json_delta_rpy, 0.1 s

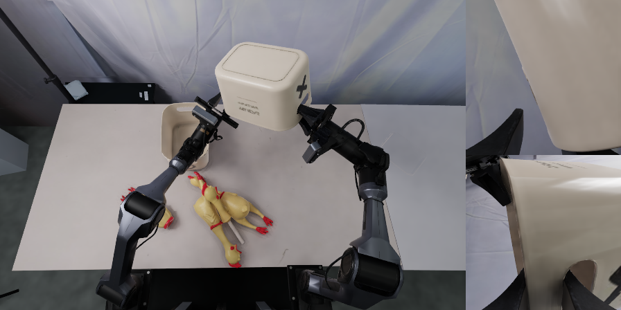R 445 -226 403, 70 71 -5, 5 1 100, 23. L 567 -35 320, 70 -56 43, -54 -82 -18, 30. Camera 76 -26 974, 39 -3 -92, -2 -100 2

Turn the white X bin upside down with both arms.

{"right": {"position": {"x": 0.1, "y": 0.7, "z": 0.5}, "rotation": {"roll": 0.2, "pitch": -0.1, "yaw": 0.0}, "grip": 0.00}, "left": {"position": {"x": -22.2, "y": 14.7, "z": -8.0}, "rotation": {"roll": 3.1, "pitch": 3.8, "yaw": -0.1}}}
